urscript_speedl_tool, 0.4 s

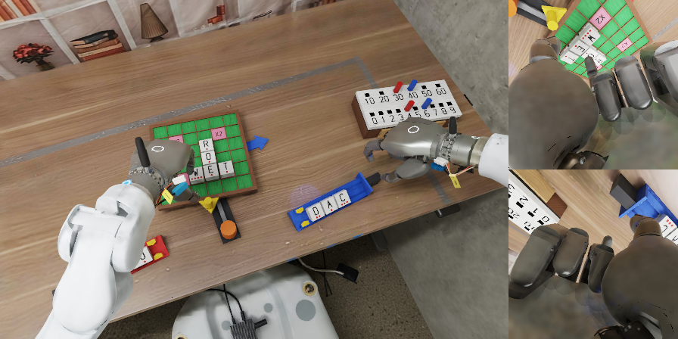R 278 685 341, -3 100 5, 46 6 -89, 35, tips -64 -141 231, -61 -186 232, -30 -138 133, -6 -138 135, 8 -150 123. L -128 633 277, 0 100 -1, -25 1 97, 40, tips -68 140 221, -67 191 222, -35 150 122, -17 156 123, 5 158 114. Camera 783, 0 90 44, 100 0 0

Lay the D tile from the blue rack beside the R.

speedl(in_tool([0.018, 0.002, 0.044, -0.06, -0.01, 0.01]), a=5) # right
rq_move(163) # right
set_thumb([0.000, 0.000, 0.000]) # right
set_index([0.000, 0.000, 0.000]) # right
set_middle([0.000, 0.000, 0.000]) # right
set_ring([0.000, 0.000, 0.000]) # right
set_little([0.000, 0.000, 0.000]) # right
speedl(in_tool([0.000, 0.000, 0.000, 0.00, 0.00, 0.00]), a=5) # left
rq_move(142) # left
set_thumb([0.000, 0.000, 0.000]) # left
set_index([0.000, 0.000, 0.000]) # left
set_middle([0.000, 0.000, 0.000]) # left
set_ring([0.000, 0.000, 0.000]) # left
set_little([0.000, 0.000, 0.000]) # left
